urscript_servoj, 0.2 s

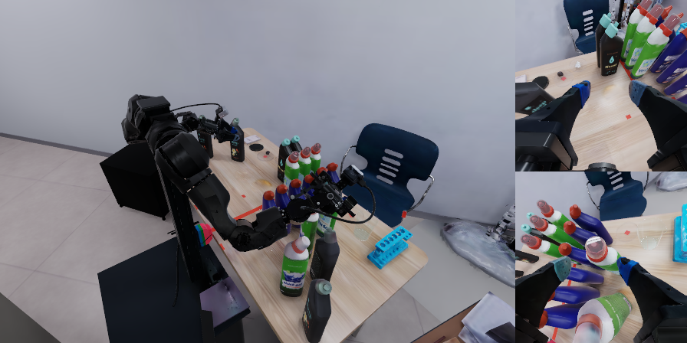R joints 24 43 5 74 69 20 -60, 411 -278 258, 74 41 -53, 21 -89 -41, 61. L joints 19 -51 -8 118 -51 -3 29, 327 193 263, 84 -33 -42, -36 -93 1, 51. Camera -120 -639 784, 44 66 -60, 83 -55 0
servoj([0.4159, 0.7534, 0.0922, 1.2844, 1.2059, 0.3416, -1.0437]) # right
rq_move(90) # right
servoj([0.3253, -0.8963, -0.1412, 2.0578, -0.8963, -0.0588, 0.5116]) # left
rq_move(117) # left

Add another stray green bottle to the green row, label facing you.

servoj([0.5064, 0.6825, 0.0130, 1.1626, 1.1289, 0.3749, -0.9814]) # right
rq_move(92) # right
rq_move(115) # left
